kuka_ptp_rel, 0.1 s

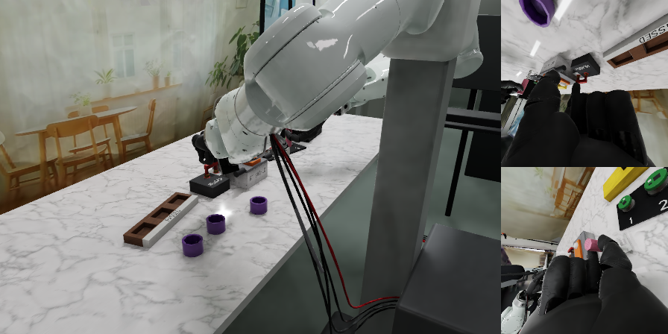R joints -105 -36 66 -116 -158 -10 -28, 372 -149 116, 73 -2 -68, -2 -100 0, 17, tips 8 -123 197, 5 -152 196, -9 -122 125, 3 -126 100, 12 -121 79. L joints 77 -16 -37 -113 25 2 10, 379 175 127, -3 -64 -76, 100 -5 0, 35, tips -25 117 220, -20 160 201, -22 125 120, -8 126 111, 4 126 102. Camera -162 904 496, 50 -77 -39, -84 -54 -1

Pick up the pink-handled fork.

R: PTP_REL {A1 -0.03, A2 -0.02, A3 -0.11, A4 0.23, A5 -0.02, A6 0.20, A7 0.03}
R: GRIP(0.5)
L: GRIP(34.8)
